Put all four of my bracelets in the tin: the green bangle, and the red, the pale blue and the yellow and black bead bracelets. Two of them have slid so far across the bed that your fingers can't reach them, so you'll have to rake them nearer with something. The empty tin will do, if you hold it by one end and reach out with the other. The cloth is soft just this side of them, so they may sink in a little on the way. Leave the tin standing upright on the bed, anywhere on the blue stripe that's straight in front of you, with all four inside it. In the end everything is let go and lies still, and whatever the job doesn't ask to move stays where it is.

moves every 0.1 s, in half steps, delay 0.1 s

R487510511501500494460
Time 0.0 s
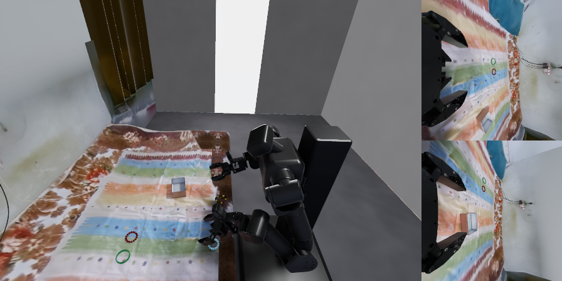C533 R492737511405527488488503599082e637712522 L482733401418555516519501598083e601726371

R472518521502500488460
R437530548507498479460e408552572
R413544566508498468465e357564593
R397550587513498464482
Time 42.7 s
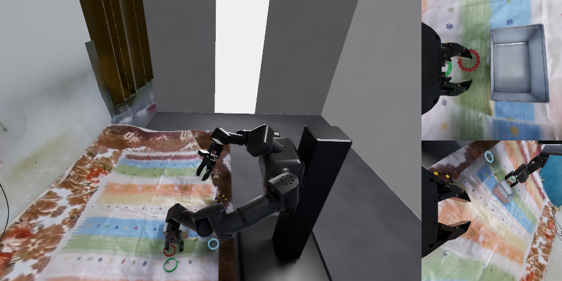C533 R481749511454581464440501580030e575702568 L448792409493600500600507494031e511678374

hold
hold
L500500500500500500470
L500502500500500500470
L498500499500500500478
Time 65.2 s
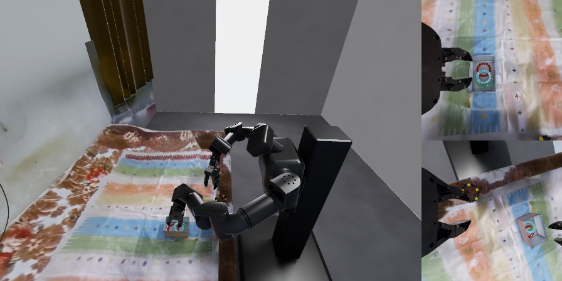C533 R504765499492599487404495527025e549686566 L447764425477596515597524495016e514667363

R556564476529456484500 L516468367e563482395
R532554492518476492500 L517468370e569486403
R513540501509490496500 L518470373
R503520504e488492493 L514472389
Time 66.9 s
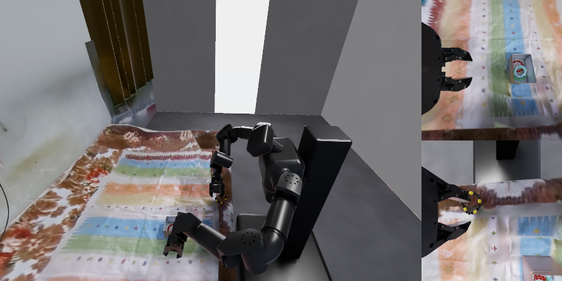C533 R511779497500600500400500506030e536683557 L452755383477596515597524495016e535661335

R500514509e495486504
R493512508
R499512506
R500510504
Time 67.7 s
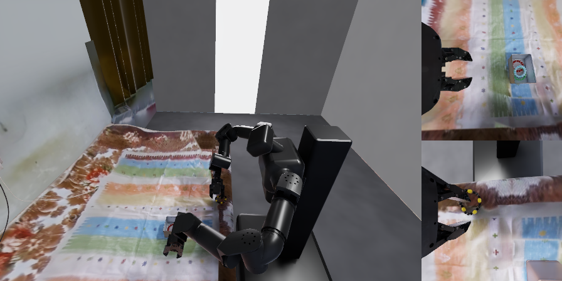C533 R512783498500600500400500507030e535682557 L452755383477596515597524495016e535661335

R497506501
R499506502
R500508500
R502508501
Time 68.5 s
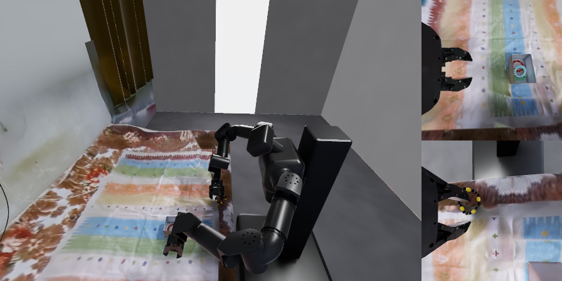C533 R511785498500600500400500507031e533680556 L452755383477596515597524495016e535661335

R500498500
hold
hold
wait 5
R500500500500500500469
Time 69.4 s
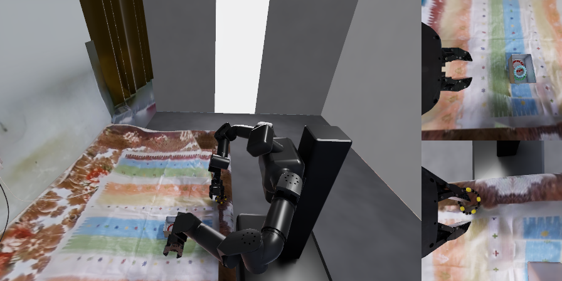C533 R511785498500600500400500507031e533680556 L452755383477596515597524495016e535661335

R500500500500500500469
R497502501500500500478
R497504501500500500494
R502484501500500500494
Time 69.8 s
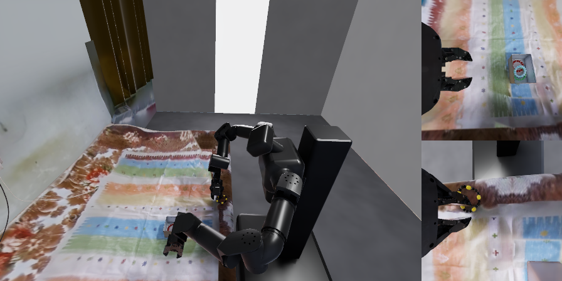C533 R511785498501600500400501507007e533678556 L452755383477596515597524495016e535661335

R500466500500500500494e491468504
R481426485496500503494e482450499
R458398472496498507494
R425414445492498510494
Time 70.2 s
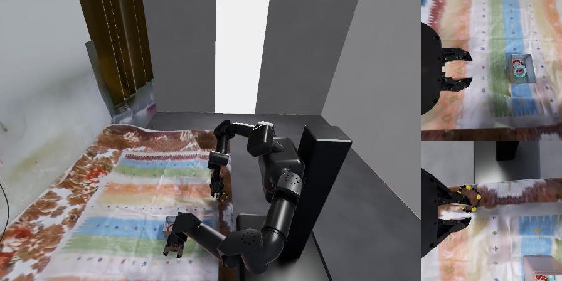C533 R509773496500600499400500507007e530673554 L452755383477596515597524495016e535661335

R404444422491498513494
R393474416490498515494
R393492413488498514494
R393500416489500512494
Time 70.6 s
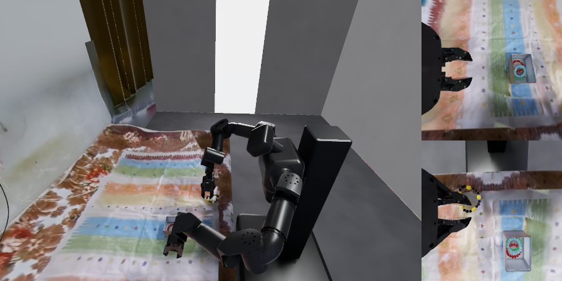C533 R489765479490599491401491505007e523669545 L452755383477596515597524495016e535661335

R395502417490500510494e465496431
R394502419490500510494e469500428
R390502421491500513494
R395504421491500513494
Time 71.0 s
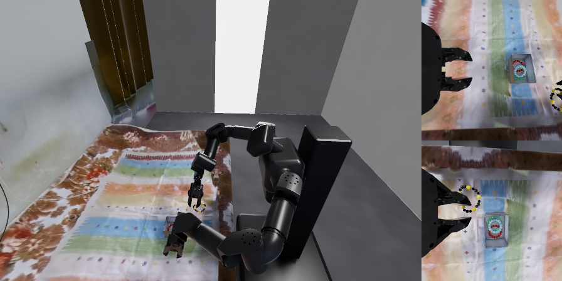C533 R467765461482597483402482504007e517670531 L452755383477596515597524495016e535661335

R399504419490500510494
R411504433491500509494
R423504446493500508494
R448506467497502505494
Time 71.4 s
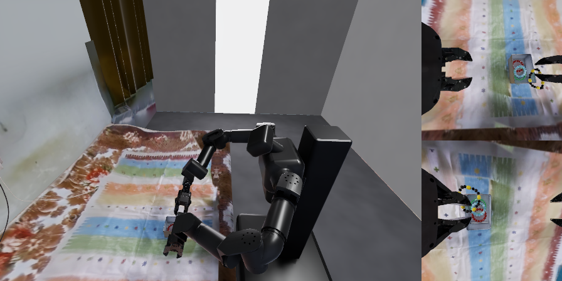C533 R449766445475594477403476504007e514672517 L452755383477596515597524495016e535661335

R468504480498502504494e502520471
R486502492e503516490
R499502493
hold
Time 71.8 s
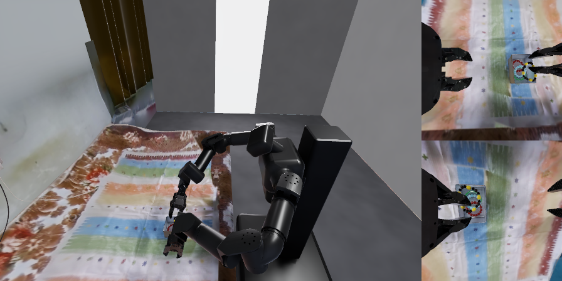C533 R444766442474593476404474505007e514675512 L452755383477596515597524495016e535661335

hold
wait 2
R502514496
R501530494498498499494
R501548494
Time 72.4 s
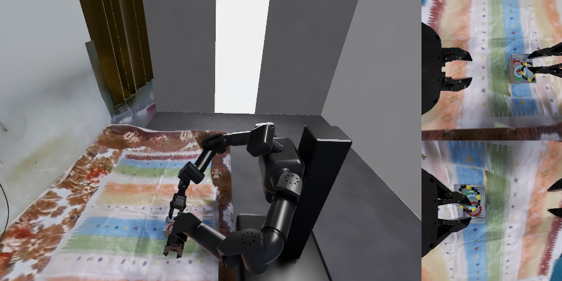C533 R444768441474593475403474505007e514676510 L452755383477596515597524495016e535661335

R500558496
R502548496500498500494
R502530501
R498514504
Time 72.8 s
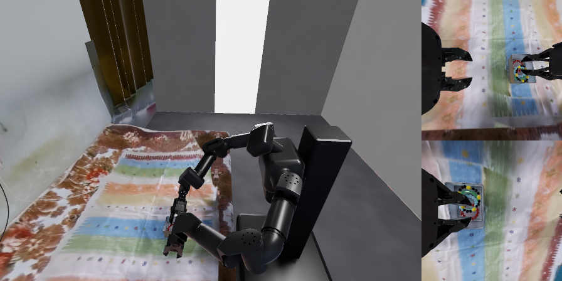C533 R445777440474593474403475504007e516681508 L452755383477596515597524495016e535661335

R499506502e504512497
hold
hold
hold
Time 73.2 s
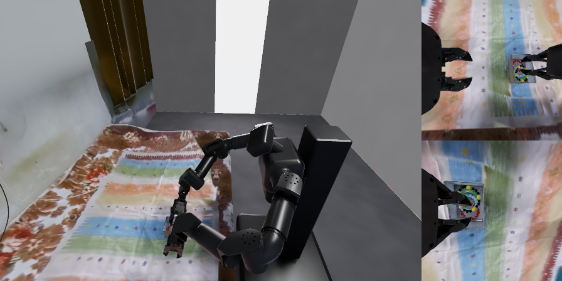C533 R444778440474593474403474504007e516682508 L452755383477596515597524495016e535661335

R502498501500500500514
R501496503500500500511
R501480503500500500509
R503464504
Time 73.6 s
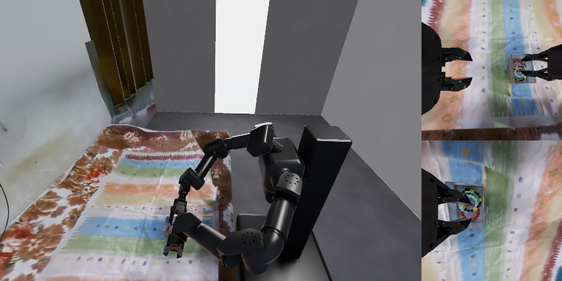C533 R445777441475593475403475504016e516681510 L452755383477596515597524495016e535661335

R514440524
R528424548
R539434574
R549452584e524486614
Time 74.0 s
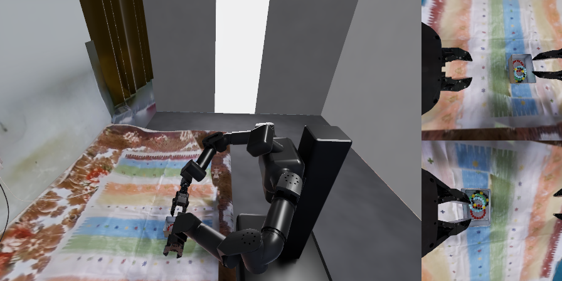C533 R449764451474593475403474505017e516676523 L452755383477596515597524495016e535661335

R550472580e530496599
R546476562
R531482540
R515486527
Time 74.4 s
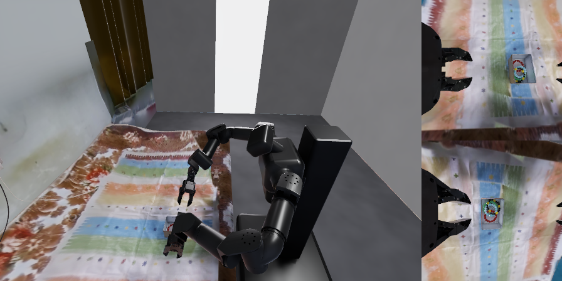C533 R458760466475593475403475504017e521673540 L452755383477596515597524495016e535661335

R509494509
R503498504
hold
hold
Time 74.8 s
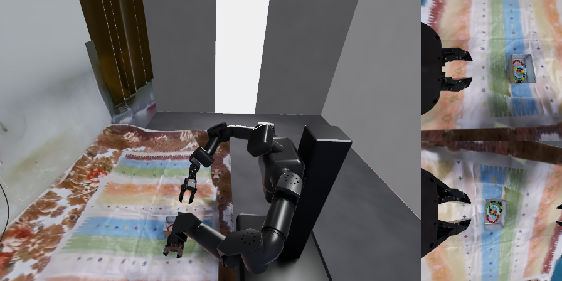C533 R459759467474593474403475504017e522672543 L452755383477596515597524495016e535661335

hold
hold
hold
hold
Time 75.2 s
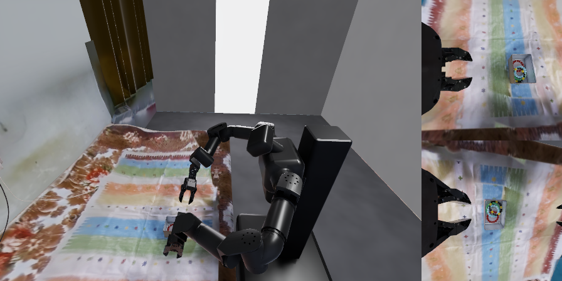C533 R459759467474593474403475504017e522672543 L452755383477596515597524495016e535661335

hold
hold
hold
hold
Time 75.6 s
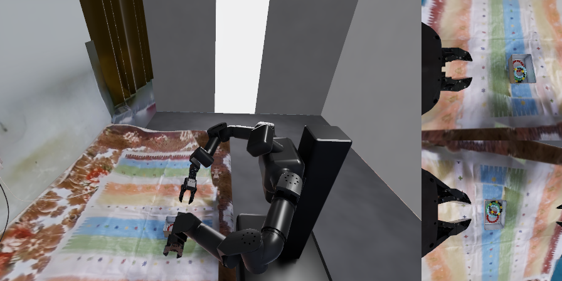C533 R459759467474593474403474504017e522672543 L452755383477596515597524495016e535661335

hold
hold
hold
hold
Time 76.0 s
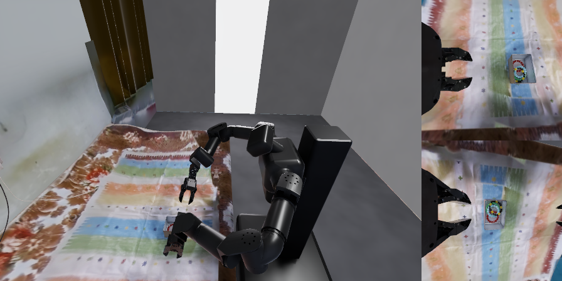C533 R459759467474593474403474504017e522672543 L452755383477596515597524495016e535661335

done
